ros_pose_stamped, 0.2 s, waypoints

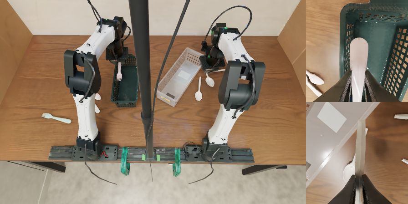R 371 -264 135, 12 4 -99, 15 -99 -3, 10. L 425 166 125, 11 5 -99, 9 -100 -4, 18. Camera -182 -16 838, 48 1 -88, 1 -100 -1
right_pose: {position: {x: 0.3706, y: -0.2639, z: 0.1348}, orientation: {x: -0.995, y: -0.077, z: -0.061, w: 0.018}}
right_gripper: {position: 0.0099}
left_pose: {position: {x: 0.4252, y: 0.1664, z: 0.1246}, orientation: {x: -0.997, y: -0.042, z: -0.058, w: 0.021}}
left_gripper: {position: 0.0181}

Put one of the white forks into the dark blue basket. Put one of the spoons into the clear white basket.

right_pose: {position: {x: 0.3916, y: -0.2521, z: 0.1531}, orientation: {x: -0.997, y: 0.019, z: -0.081, w: 0.005}}
right_gripper: {position: 0.0000}
left_pose: {position: {x: 0.4121, y: 0.1397, z: 0.1244}, orientation: {x: -0.996, y: -0.031, z: -0.077, w: 0.006}}
left_gripper: {position: 0.0000}
